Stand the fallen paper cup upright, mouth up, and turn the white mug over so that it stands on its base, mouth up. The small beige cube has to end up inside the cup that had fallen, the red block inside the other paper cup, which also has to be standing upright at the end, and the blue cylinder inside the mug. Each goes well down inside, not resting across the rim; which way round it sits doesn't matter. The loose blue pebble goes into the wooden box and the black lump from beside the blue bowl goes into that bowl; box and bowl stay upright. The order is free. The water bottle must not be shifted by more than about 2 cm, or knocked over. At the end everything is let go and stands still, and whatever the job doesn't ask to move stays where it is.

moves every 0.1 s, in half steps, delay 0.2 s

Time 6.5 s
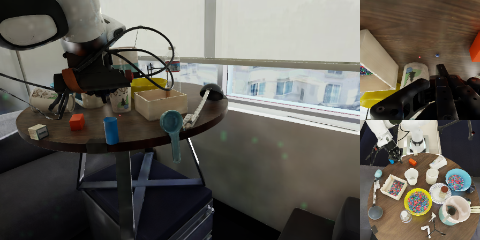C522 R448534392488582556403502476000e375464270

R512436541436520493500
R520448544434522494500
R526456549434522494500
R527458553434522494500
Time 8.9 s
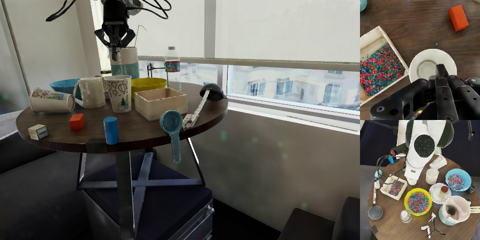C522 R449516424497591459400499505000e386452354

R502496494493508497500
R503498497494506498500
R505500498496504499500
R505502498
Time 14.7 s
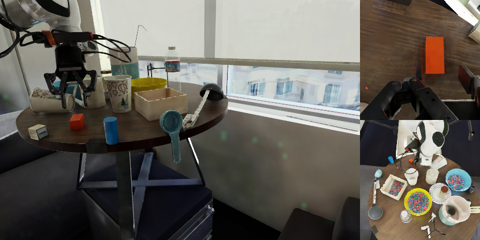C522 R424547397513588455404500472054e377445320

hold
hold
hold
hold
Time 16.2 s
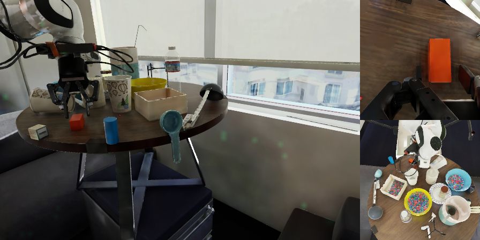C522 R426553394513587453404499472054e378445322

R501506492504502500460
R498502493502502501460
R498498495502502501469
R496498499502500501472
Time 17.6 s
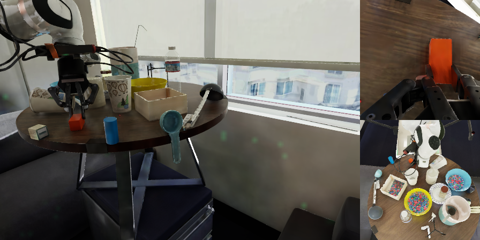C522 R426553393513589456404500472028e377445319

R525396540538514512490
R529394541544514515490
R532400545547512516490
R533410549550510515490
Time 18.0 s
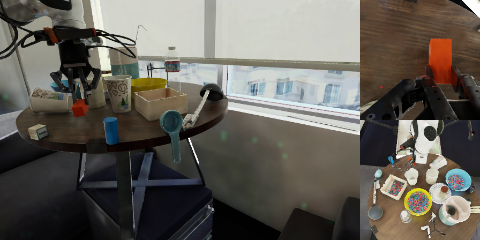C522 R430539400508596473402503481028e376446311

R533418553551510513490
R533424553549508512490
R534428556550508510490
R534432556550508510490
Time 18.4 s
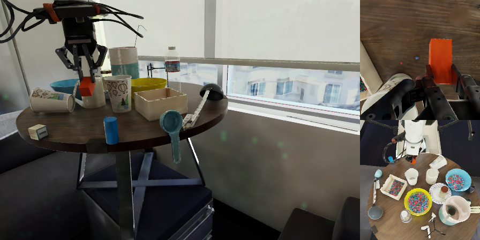C522 R435527406503600495401502489028e376447303

R536436557550508509490
R537440555551508507490
R537446555550508504490
R534452552550508504490
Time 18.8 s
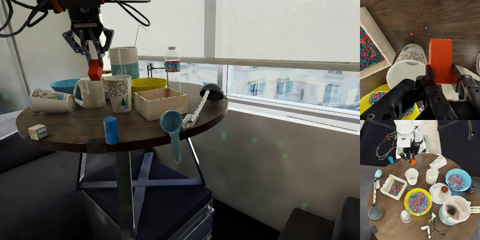C522 R441517414500598521400501496028e375449297

R532466551551508502490
R528478549549508502490
R516490536535504503490
R507510526525500501490
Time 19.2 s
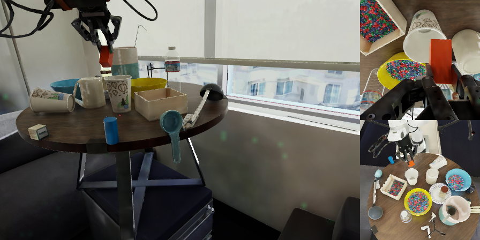C522 R448509422504588547400501506028e376451292

R501522524519496501490
R500528523516496502490
R498528521515496501490
R499524519513496501490
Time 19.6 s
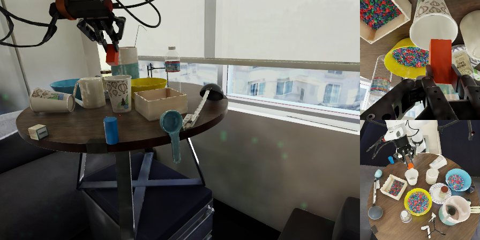C522 R449511424505583555400501509028e376452290

R500522517511494500490
R500520517511494500490
R500520517511494500490
R499514515508494501490
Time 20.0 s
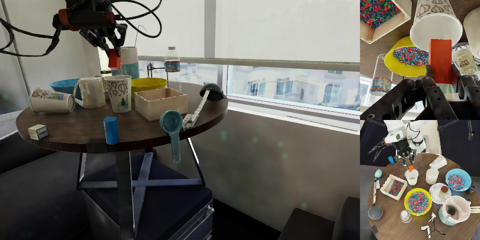C522 R450514425507581559401501510028e377452290

R498510512506494502490
R496506511504494501490
R498502512504492500490
R496502511504492500490
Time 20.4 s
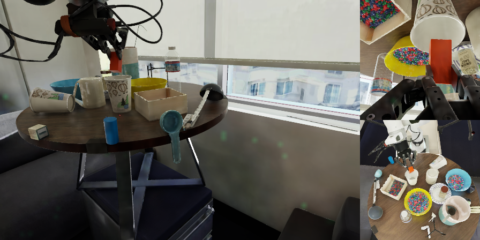C522 R450515426506580560401500510028e378452290

R496504511504492501490
R497504507502494501490
R500502506
hold
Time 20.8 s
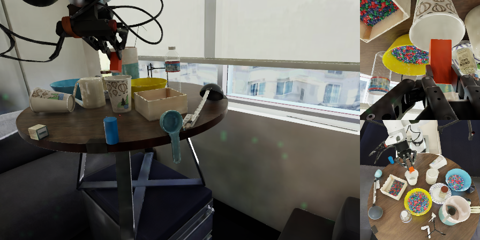C522 R450515427505579561400500508028e379452290

hold
hold
hold
hold
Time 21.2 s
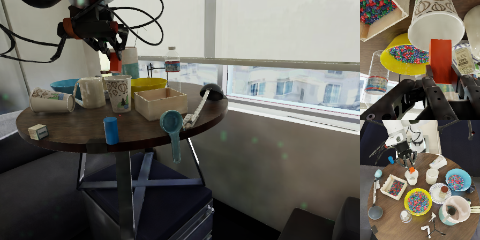C522 R450516427504579562400500507028e380452290

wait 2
R503522499
R503544499
R503562499
R500574500
R497572501
R497566501
R496556500
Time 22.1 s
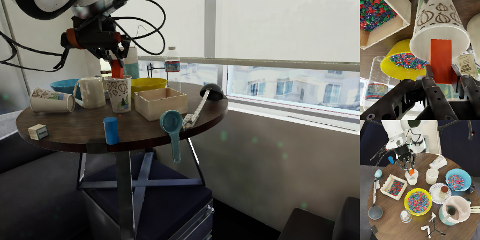C522 R450524427504579561400500507028e381452291

R496546499
R496532499
R498520499
R498512499500500500514
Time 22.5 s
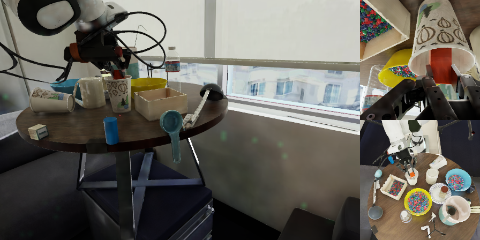C522 R450530427504579561400500507028e383451293

R498508499500500500506
R498508499500500500506
R497508501
R496508499
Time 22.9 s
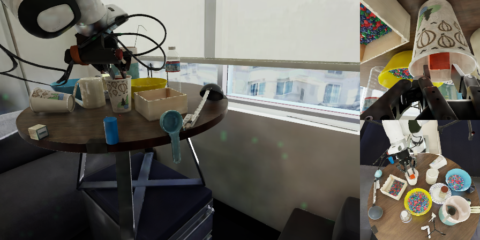C522 R450531427504579561400500507033e383451293

R498508499
R498504499
hold
hold
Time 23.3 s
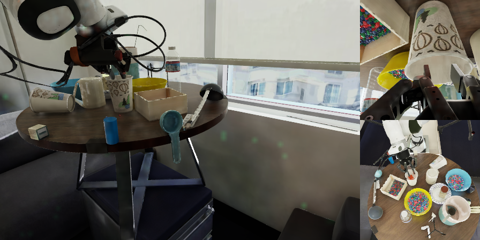C522 R450532427504579561400500507034e383451293

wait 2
R500484500
R500468500
R499436497498502499500
R497406492497504501500
R491396469486516503500
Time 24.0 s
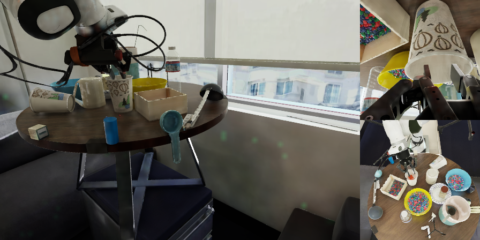C522 R450528428505578562400501507034e381451293

R487396446477528504500
R483430427468536505500
R481462420466542506500
R483502416462544509500
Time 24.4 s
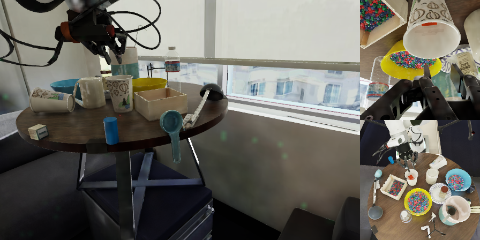C522 R447515424509583555401500516034e374451291

R485526417462546511500
R490552421463546512500
R492568426464546510500
R498562439472536506500
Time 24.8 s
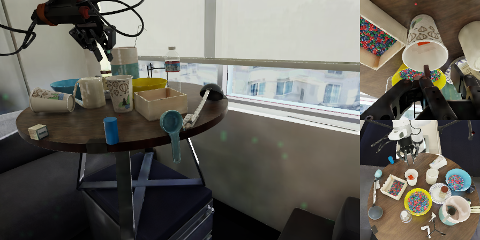C522 R443518415512591539406497534034e366451291

R500572449474532505500
R502582456476530506500
R504590456476530506500
R507598464479526505500
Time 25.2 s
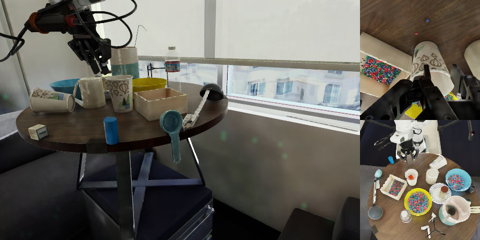C522 R442529409511595528411497546034e364450295

R512596475482522502500
R516588480485518499500
R517562485490514498500
R516552487491512496500
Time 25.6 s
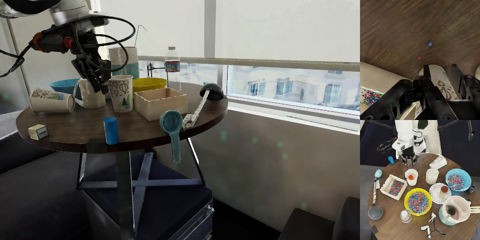C522 R441541407510597522415497552034e365448299

R517544489493512495500
R515540489495510496500
R515538489495510496500
R513530488495510496500
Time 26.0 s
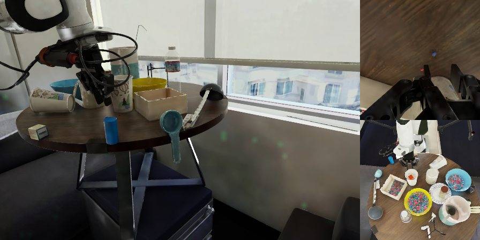C522 R442549408510597520416497553034e367447303

R513524488494508498500
R511520487494508498500
R511520487495508496500
R511522487495508496500
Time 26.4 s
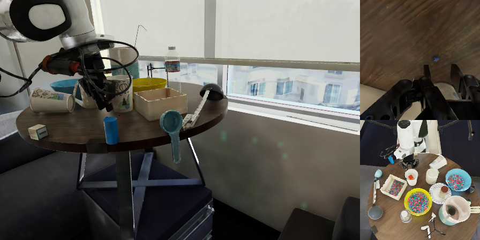C522 R442553408510598519416498554034e369446306

R511524487495508496500
R512518485495508496500
R512512485497508497500
R512506485497508497500
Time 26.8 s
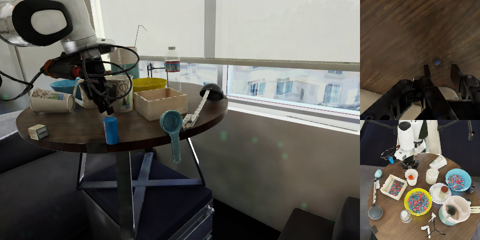C522 R442555408510598519416498554034e369446307

R510502485497508497500
R510502485497508497500
R510502485497508497500
R507502488496506499500
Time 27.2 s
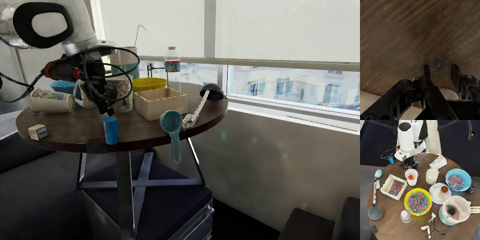C522 R443556408510598519416498555034e370446308

R503500493
hold
hold
hold
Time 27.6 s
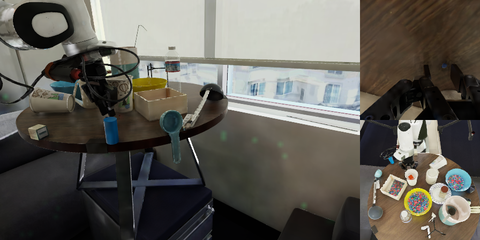C522 R444556406512598518418499557034e369446308

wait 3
R491506501
R483514504
R485518505
R490522505
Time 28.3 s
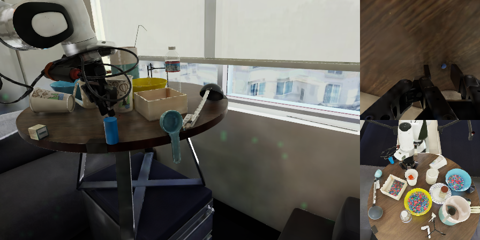C522 R443557406511598517418500557034e369446308

R498516506
R502510507
R503508508
R503508508
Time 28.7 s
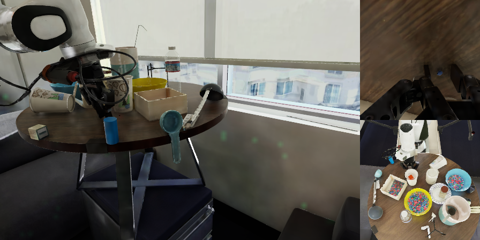C522 R442558406511598516418500557034e369446309

R503508508
R503508508
R502508507501500498466
R500510504501500498466
R497510501500500500469
R497510497499500502479
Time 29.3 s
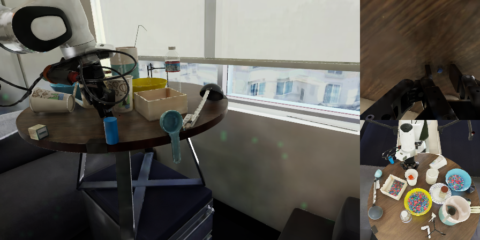C522 R442558407512598518418500557020e369446309

R498510495497500501489
R498510495497500501494
R498510495497500501494
R498510495497500501494
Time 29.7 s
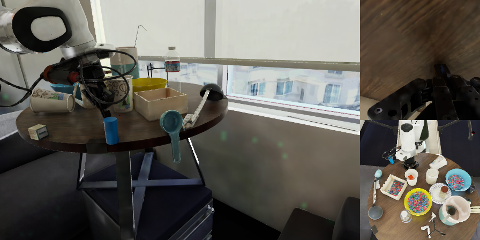C522 R442558408512598518418500557006e369446308

R498510495
R498510495
R498510495
R498510495
R498494495
R498476495
R501440487497502501494
R504402478497504503494
R526364478497514503494
R545342479494524504494
R569354488491534507494
R584376500490542509494
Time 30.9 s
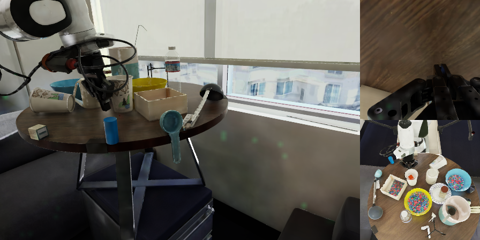C522 R445546405511598515421500562006e368446307

R592414516489544513494
R596446528486544514494
R580470533489534513494
R577488540490532515494
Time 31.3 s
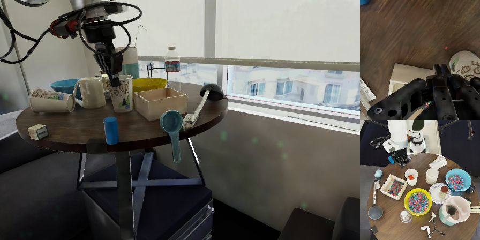C522 R458531404511599509436500577006e369446311

R577496545492534516494
R574494541494532515494
R575504546496530516494
R571514549497528514494
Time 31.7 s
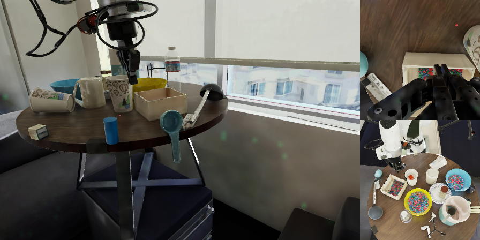C522 R469533409508600503450502587006e378445324

R567520549497526514494
R560530551498520512494
R549534551500514511494
R534520541501510509494
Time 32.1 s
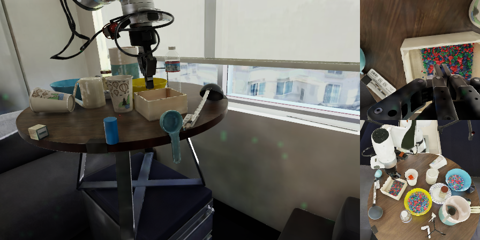C522 R480539414504600500462502593006e387448336

R520518531502506507494
R510514523505502504494
R504506517505502504494
R503504514506500502494
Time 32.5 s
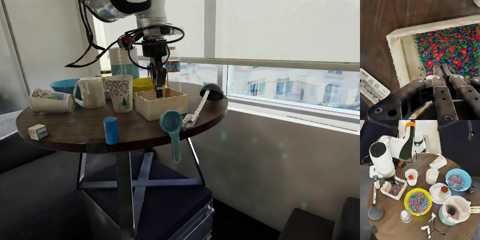C522 R484547417501600497466503594006e393451343

R499502513506500502494
R499502513506500502494
R496500509507500503494
R496500509507500503494
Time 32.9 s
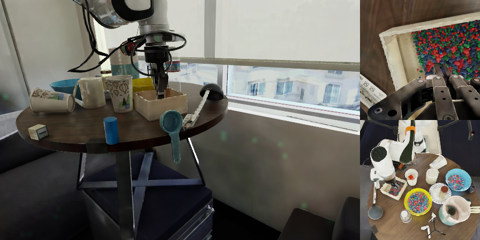C522 R484551418501600497466503594006e394452345

R495500509507500503494
R495500509506500502494
R495498509506500502494
R496492509506500502494
